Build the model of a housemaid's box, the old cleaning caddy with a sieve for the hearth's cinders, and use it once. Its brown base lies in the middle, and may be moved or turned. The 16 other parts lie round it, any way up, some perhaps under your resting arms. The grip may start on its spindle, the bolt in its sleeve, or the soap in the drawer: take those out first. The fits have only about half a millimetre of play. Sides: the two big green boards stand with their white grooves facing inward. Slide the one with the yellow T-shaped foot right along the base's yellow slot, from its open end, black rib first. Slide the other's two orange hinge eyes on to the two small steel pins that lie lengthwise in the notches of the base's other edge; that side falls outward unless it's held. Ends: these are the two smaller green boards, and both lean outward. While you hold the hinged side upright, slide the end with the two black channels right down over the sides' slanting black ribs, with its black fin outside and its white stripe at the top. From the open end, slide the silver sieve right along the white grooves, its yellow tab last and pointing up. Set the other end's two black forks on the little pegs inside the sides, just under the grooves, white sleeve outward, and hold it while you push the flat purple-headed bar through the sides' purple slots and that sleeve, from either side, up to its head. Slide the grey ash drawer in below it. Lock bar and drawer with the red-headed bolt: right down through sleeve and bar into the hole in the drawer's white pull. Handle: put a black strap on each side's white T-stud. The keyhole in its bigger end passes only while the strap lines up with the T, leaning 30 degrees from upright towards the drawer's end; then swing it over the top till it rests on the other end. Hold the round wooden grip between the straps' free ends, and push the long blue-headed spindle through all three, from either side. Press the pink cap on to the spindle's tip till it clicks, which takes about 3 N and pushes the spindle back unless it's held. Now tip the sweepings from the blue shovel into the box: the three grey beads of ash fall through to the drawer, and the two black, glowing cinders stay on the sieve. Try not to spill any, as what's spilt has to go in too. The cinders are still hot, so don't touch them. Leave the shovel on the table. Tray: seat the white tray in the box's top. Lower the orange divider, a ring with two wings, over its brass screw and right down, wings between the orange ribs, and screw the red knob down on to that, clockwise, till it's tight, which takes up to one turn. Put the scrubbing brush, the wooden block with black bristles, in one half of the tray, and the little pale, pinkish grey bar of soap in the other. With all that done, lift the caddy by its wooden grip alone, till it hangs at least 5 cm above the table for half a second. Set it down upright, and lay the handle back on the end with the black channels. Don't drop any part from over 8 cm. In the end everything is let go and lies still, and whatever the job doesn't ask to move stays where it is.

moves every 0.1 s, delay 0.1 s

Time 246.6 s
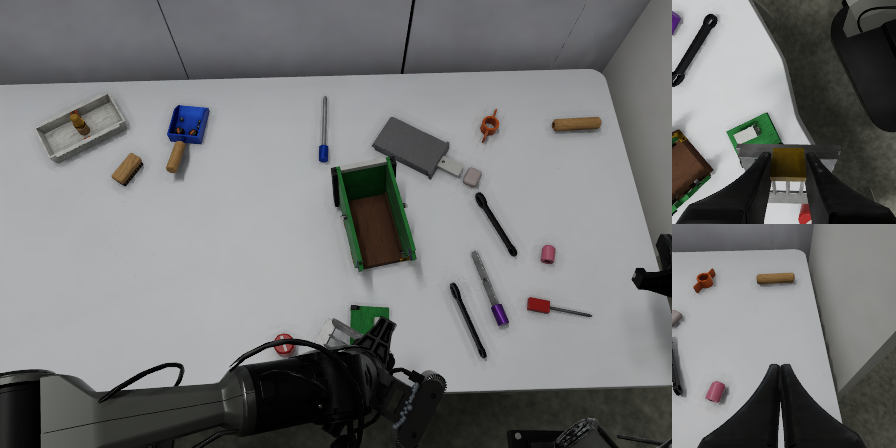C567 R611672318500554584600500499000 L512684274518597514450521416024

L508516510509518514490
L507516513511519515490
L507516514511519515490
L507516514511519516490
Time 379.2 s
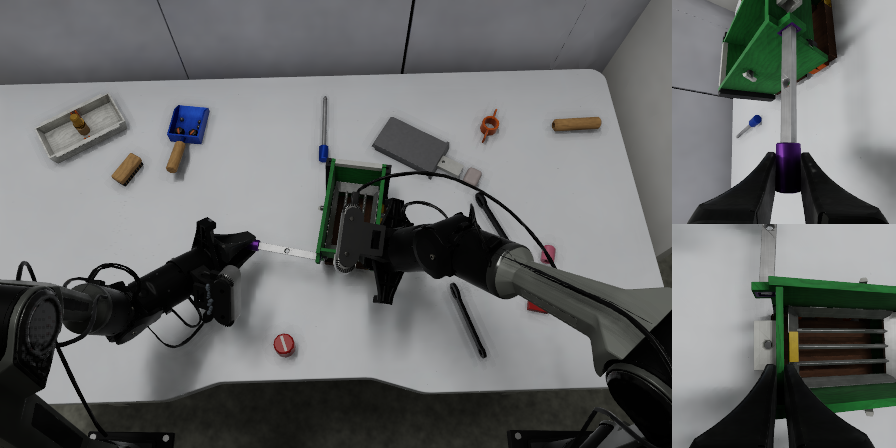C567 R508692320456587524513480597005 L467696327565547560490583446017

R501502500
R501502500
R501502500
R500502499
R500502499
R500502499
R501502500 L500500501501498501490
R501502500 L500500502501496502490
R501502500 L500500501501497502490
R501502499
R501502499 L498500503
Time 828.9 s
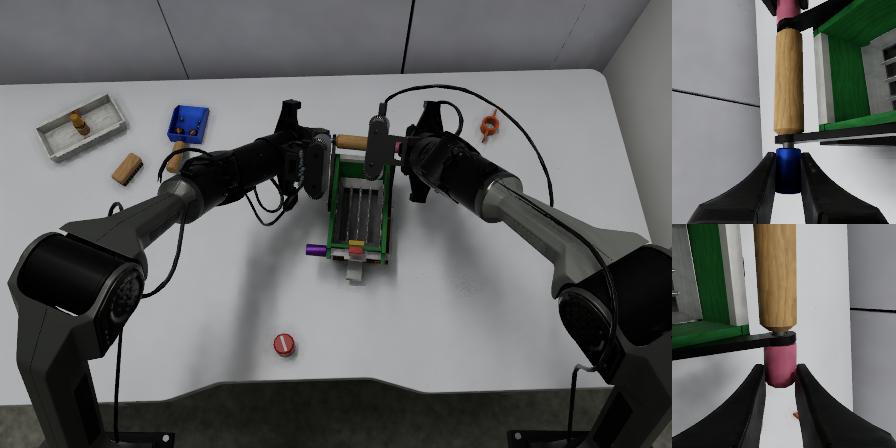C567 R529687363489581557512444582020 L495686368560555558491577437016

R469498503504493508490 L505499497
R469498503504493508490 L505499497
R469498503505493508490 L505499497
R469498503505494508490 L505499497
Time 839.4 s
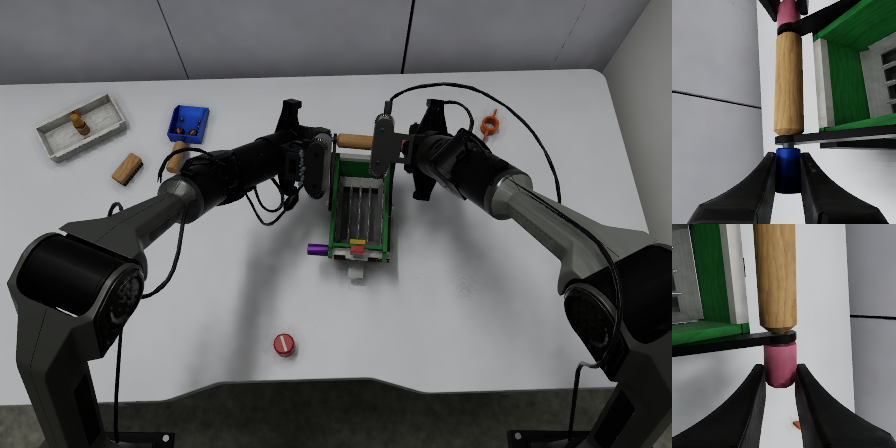C567 R529687364484581556512445583019 L496686368561554558491577437016

R496499501501498503490 L502501498
R496497501502496504490 L502501498
R497496501502495504490 L502501498
R497495501502495505490 L502502499
R496496502502497505490 L501502499
R495496502503498504490
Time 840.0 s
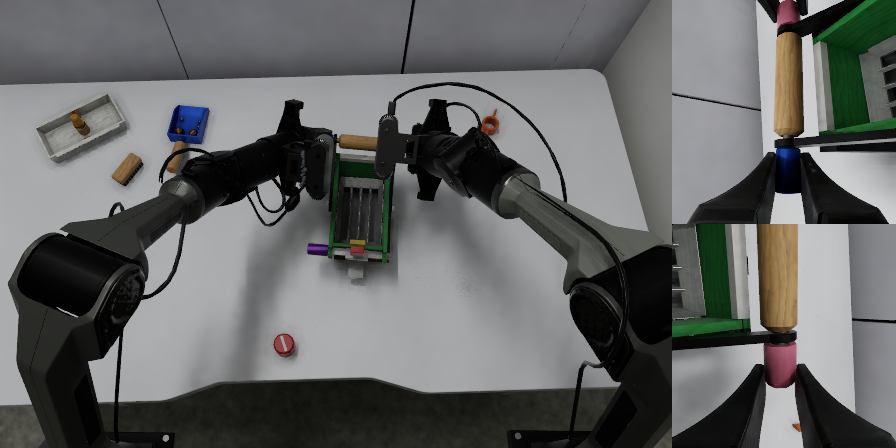C567 R530687363480581555509446584020 L496686368561554558491577437017

R495496502503499503490
R495495502503499503490
R492496503503498503490
R490496503503497503490
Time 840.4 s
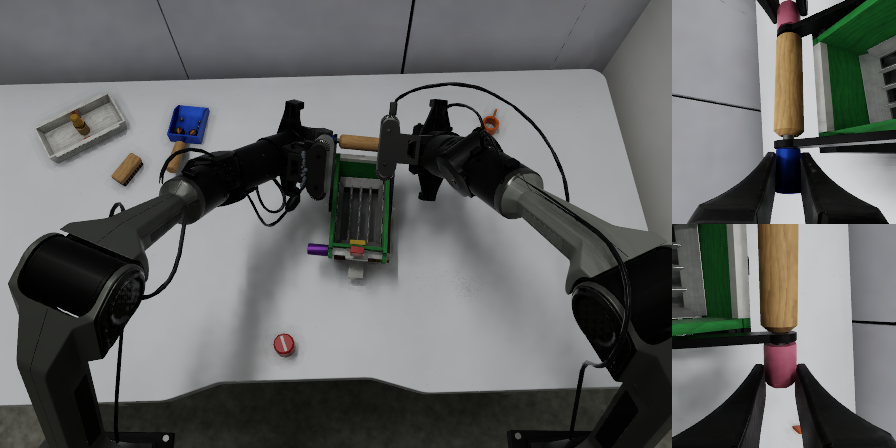C567 R530687363479581555509446584020 L497686367561554558491577437017

R488496503503498504490
R487496503503500505490
R485496502502501504490
R486496502502502502490 L498502501
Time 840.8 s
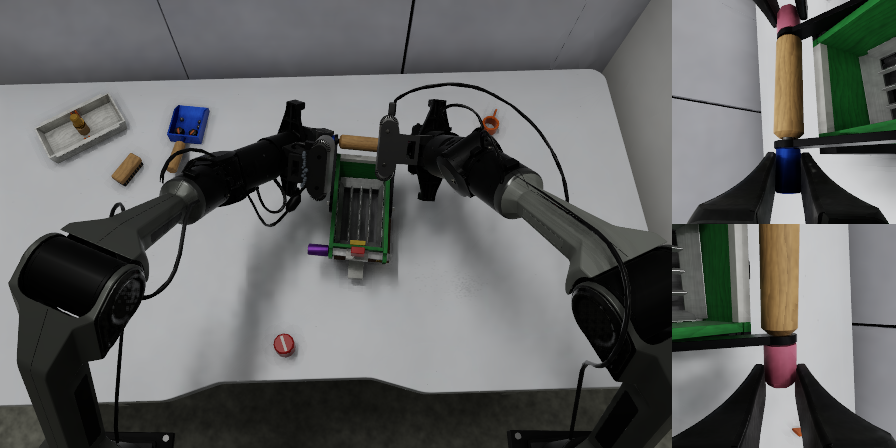C567 R530687363478581555509446584020 L497685367562554557490577437017

R485496503503499501490 L498502501
R484496503503497500490 L498502501
R485495504503497502490 L498502501
R486495504503497504490 L498502501
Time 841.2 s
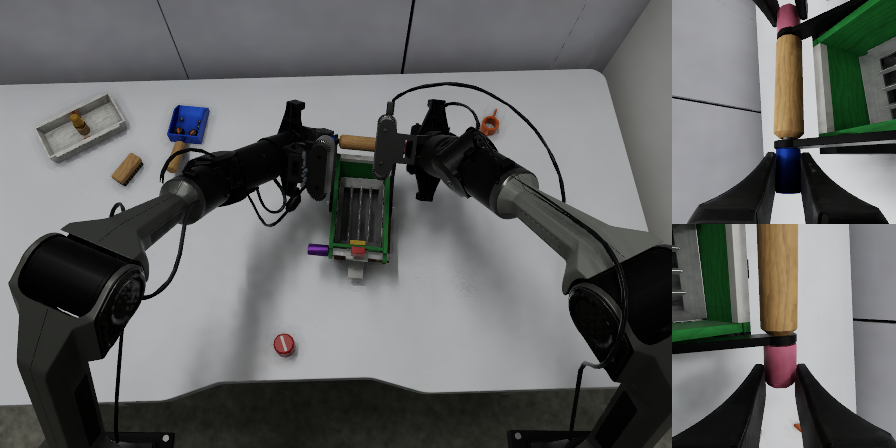C567 R530687363481582554510446584020 L497685367562554557490577438017

R486496504504497505490 L498502501
R486495504504497505490 L498502501
R486495504504498504490 L498502501
R486495504504498504490 L498502501
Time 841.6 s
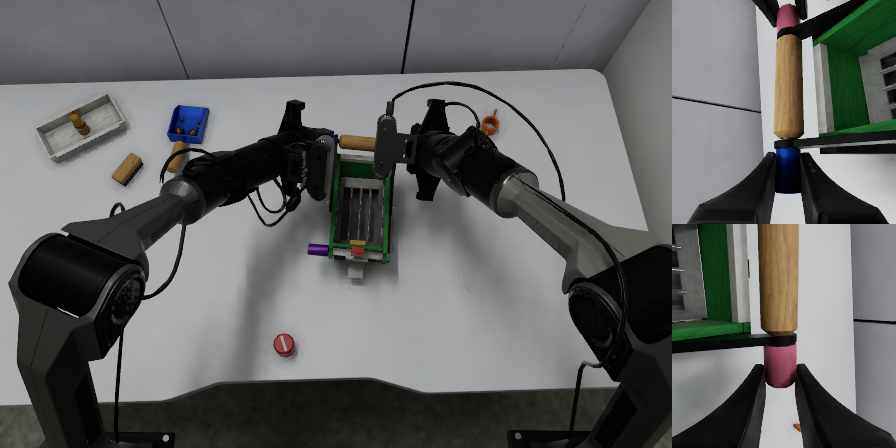C567 R530687363481582554509447584020 L497685367562554557490577438017

R486496504504498504490 L498502501
R485496504504498504490 L498502501
R485495504504498504490 L498502501
R485495504504498505490 L498502501
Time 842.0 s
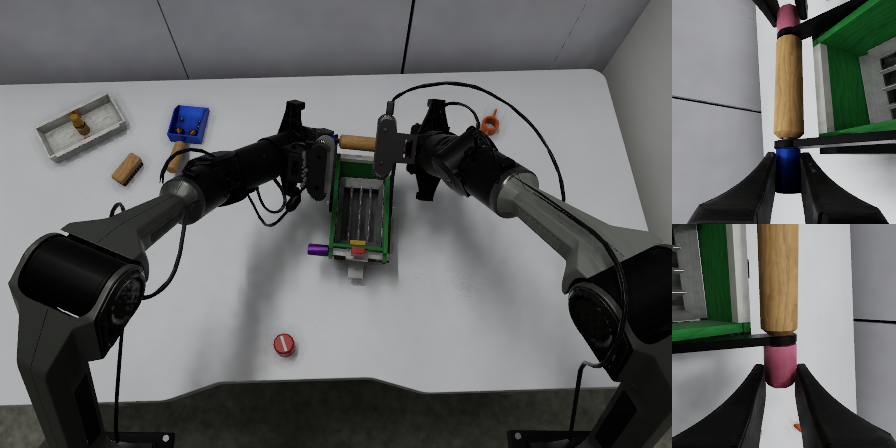C567 R530687363481582554510447584019 L497685367562554557490578438017

R485495504504498505490 L498502501
R486495504504497504490 L498502501
R486495504504497504490 L498502501
R486496504504497504490 L498502501
R486495504504498504490 L498502501
R486495504504498504490 L498502501
R486495504504498504490 L498502501
R483496503505498505490 L498502500
R480497502506498506490 L498502500
R479498501507498507490 L498501500
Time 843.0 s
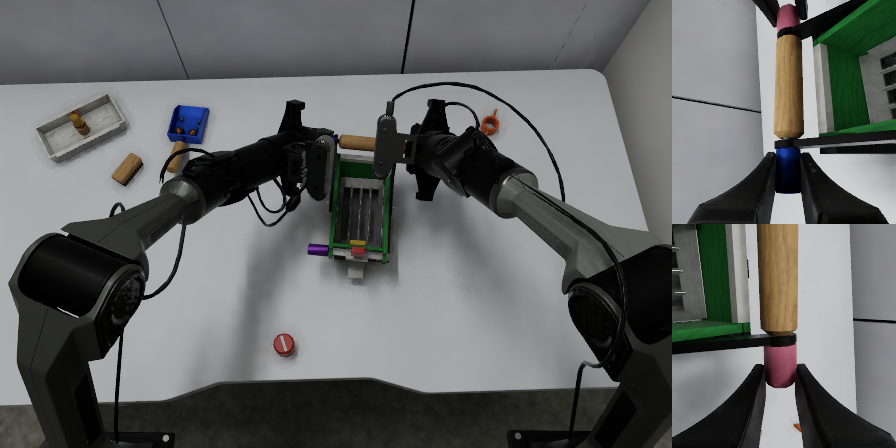C567 R529687363481582555510446584019 L497685367562554557490578438017

R478499500507497507490 L499502500
R478499501506497506490 L499502500
R478499501505496506490 L499502500
R479498500504496505490
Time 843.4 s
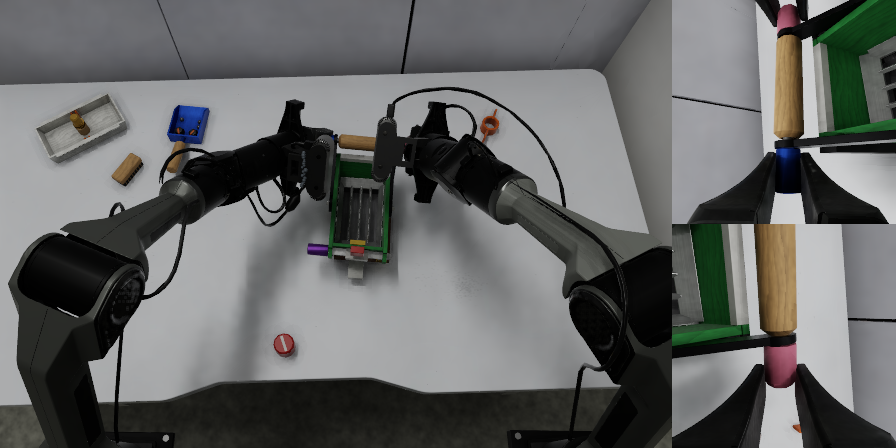C567 R529687363481579558512443581019 L497685367562554557490578438016

R479498500504496505490
R479499500503496505490
R479498500503496505490
R479499500503495505490
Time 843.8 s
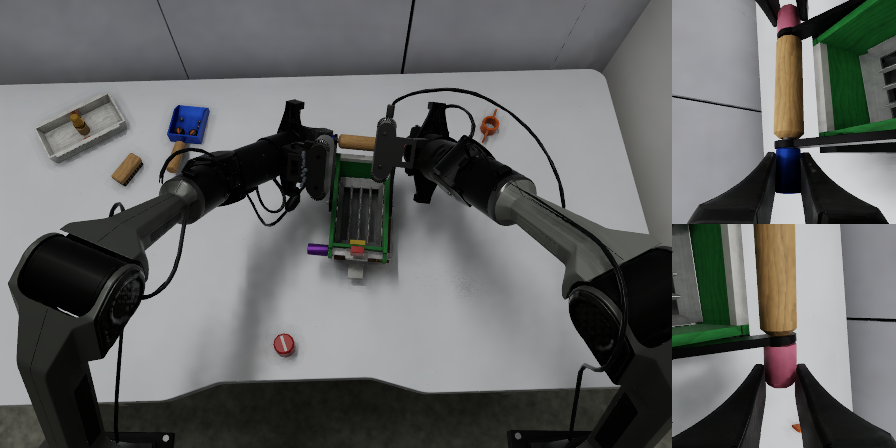C567 R529687363481579559512443581019 L497685367562554557490578438017

R479499500503495505490
R479499500503495505490
R479498500503496505490
R479498500503496505490
R479499500503496505490
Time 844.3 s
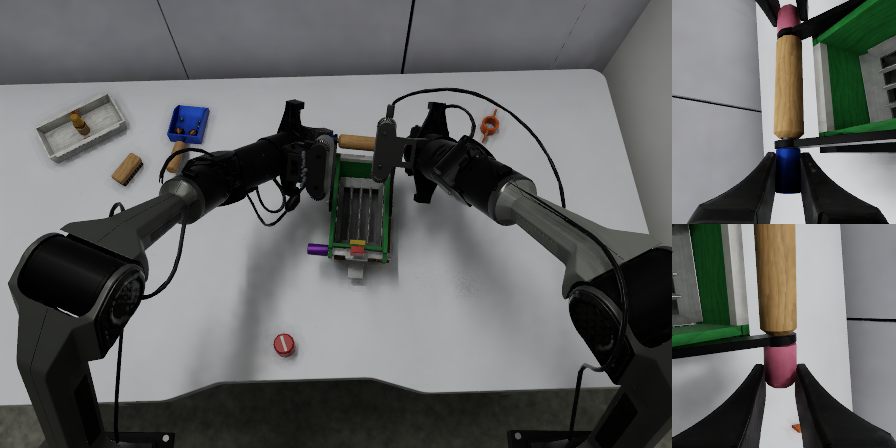C567 R529687363481579558512443581019 L497685367562554557490578438017

R479499500503496505490
R500500500500500500490
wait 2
R498500500 L499502500
R498501500
R495501501
R493501501
R491500501501498501490
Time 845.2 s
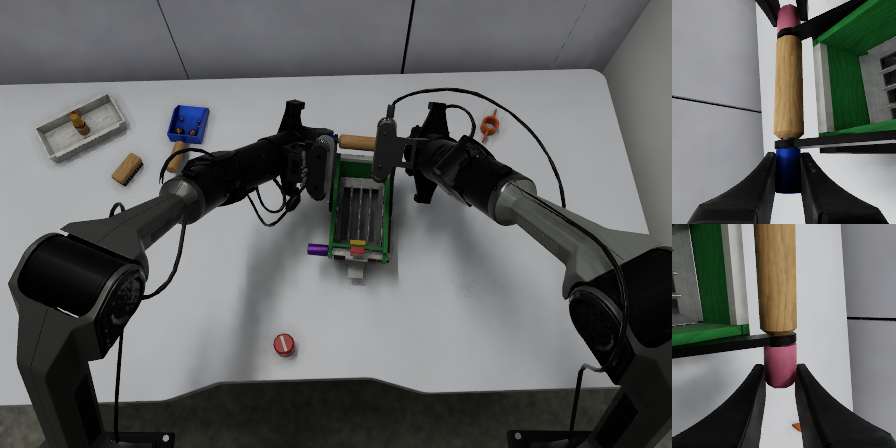C567 R529687363482579558512443581019 L497685367562554557490578438017

R488500501501497502490
R486500501502497502490
R484500502502496502490
R482499502502496503490
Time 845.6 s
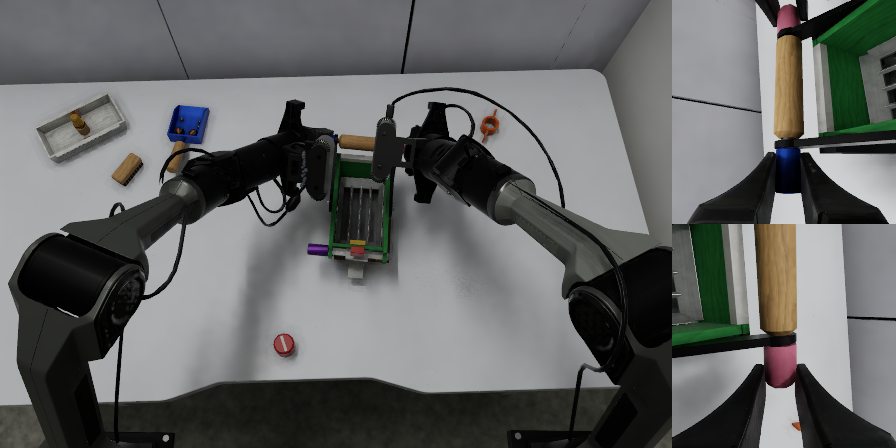C567 R529687363482579558512443581019 L497685367562554557490578438017

R480499502502496503490
R481499502502496503490
R481499501502496504490
R481499501502496504490
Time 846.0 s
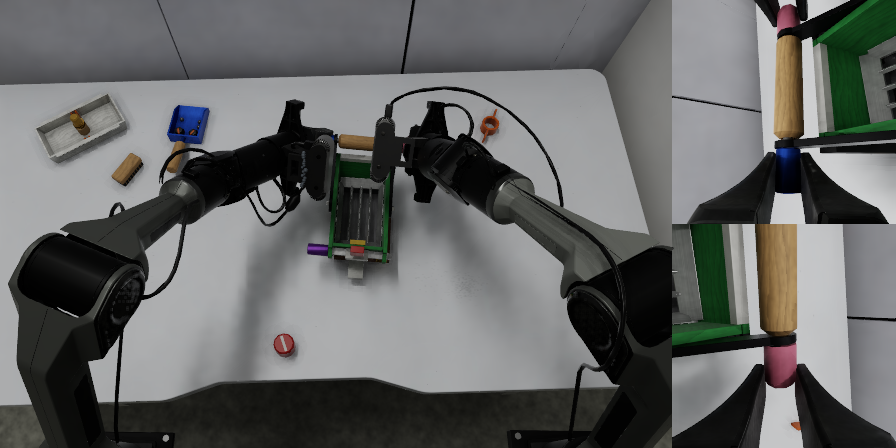C567 R529687363483580558511443582019 L497685367562554557490578438017

R481499501503496504490
R481499501503496504490
R481499501503496504490
R481499501502496504490
R481499501502496504490
R481499501503496504490
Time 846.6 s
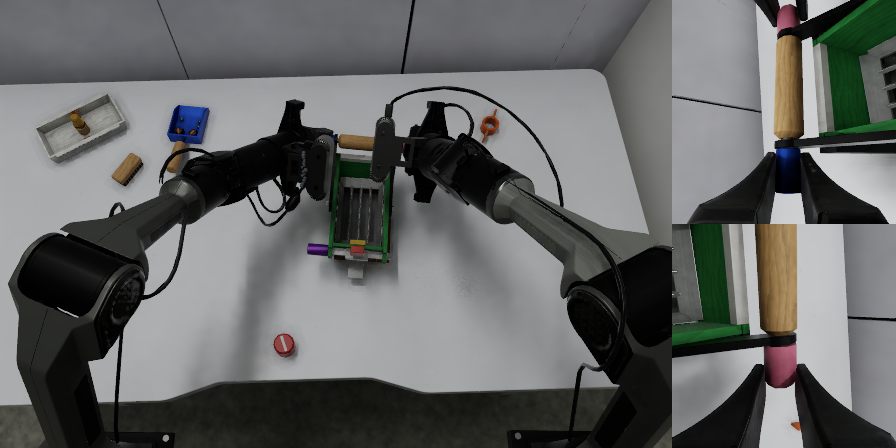C567 R529687363483580558511443582020 L497685367562554557490578438017

R481499501503496504490
R481499501503496504490
R481499501503496504490
R481499501503496504490
R479499502502496504490
R477500502502497503490
R477499502502496503490
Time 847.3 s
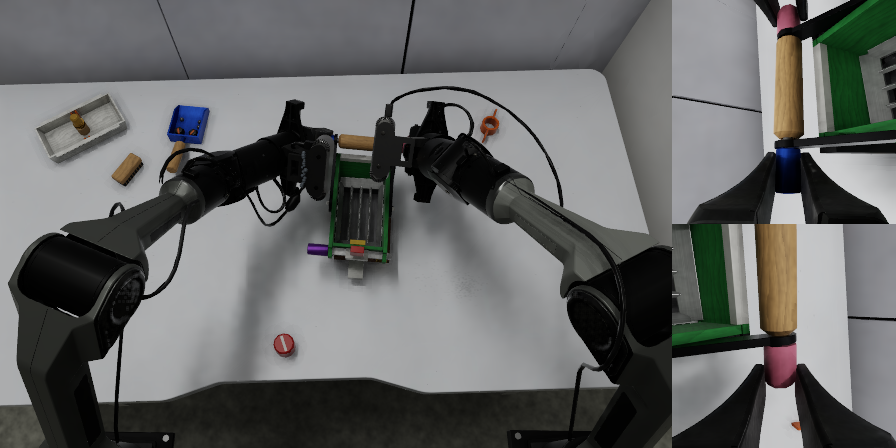C567 R529687363483580558511443582020 L497685367562554557490578438017

R478500502503496504490
R478500502503496504490
R478500502503496504490
R478500502503496504490
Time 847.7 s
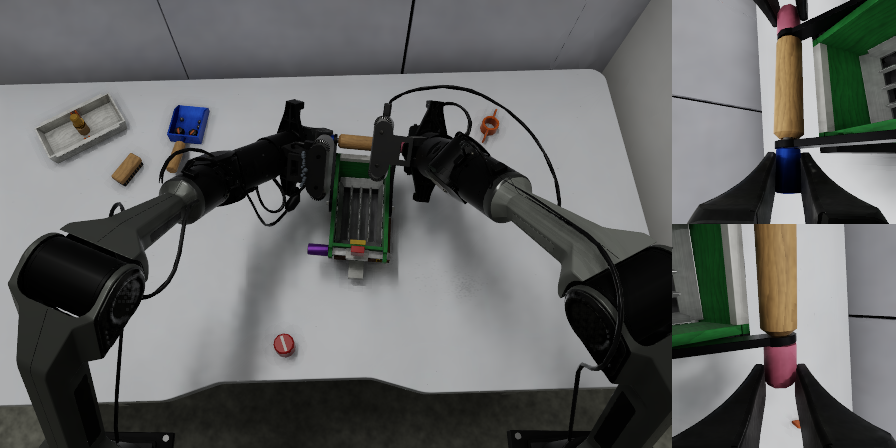C567 R529687363484580557511444582020 L497685367562554557491578438017

R478500502503495504490
R478500502503495505490
R478500502503495505490
R478500502503495504490
R478500502503495504490
R478500502503495505490
R478500502503495504490
R478499502503495504490
R500500500500500500490
hold
R498500500
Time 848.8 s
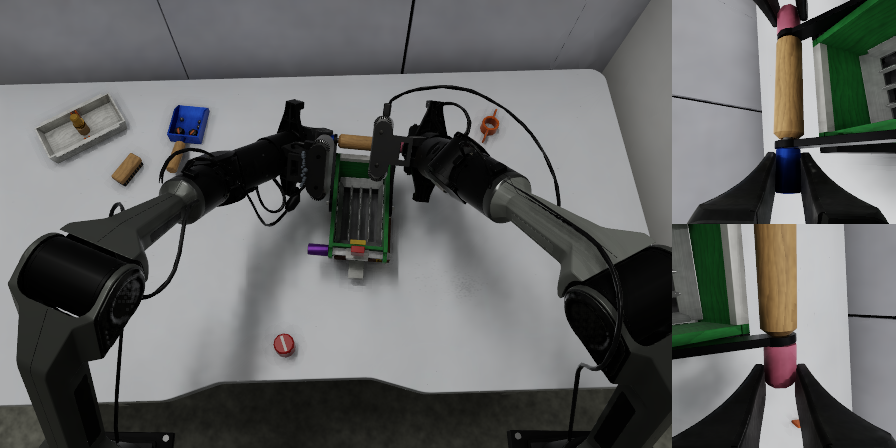C567 R529687363484580557511444582020 L497685367562554557491578438017

R498500500
R498501500
R494500500501498502490
R491500501501497503490
R488500501501497504490
R486500501502496505490
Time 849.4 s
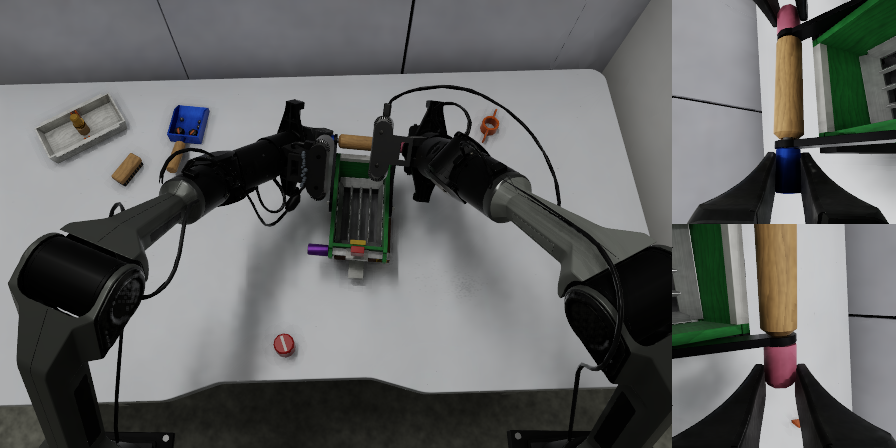C567 R529687363484580557511444582020 L497685367562554557491578438017

R483500501503495505490
R480499501503495506490
R478499501503494507490
R475499502504494508490
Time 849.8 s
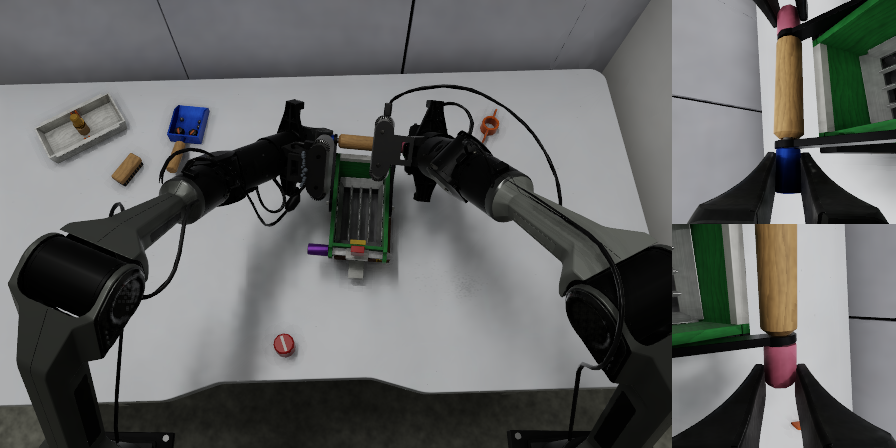C567 R529687363483580557511444582020 L497685367562554557491578438016

R475499501504494507490
R476499501504495506490
R476499501504495506490
R476499500503495506490
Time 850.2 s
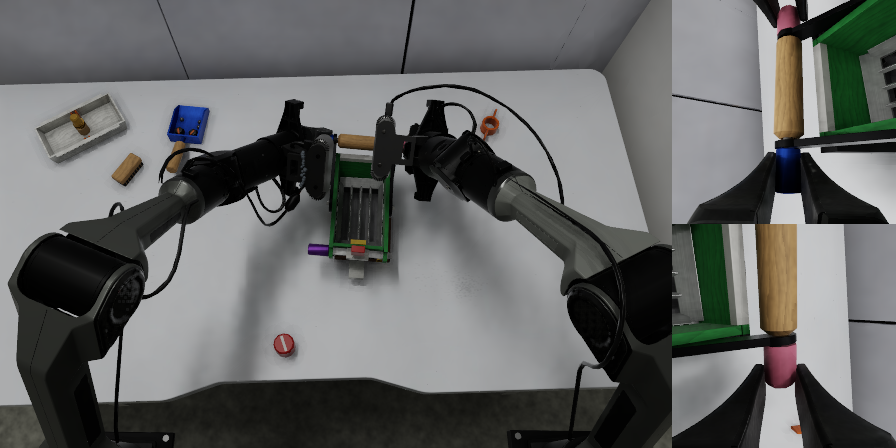C567 R529687364481580557510444582020 L496685368562554558491578438016

R476498500503495505490
R476498500503495505490
R476498500504496505490
R476498500504496505490
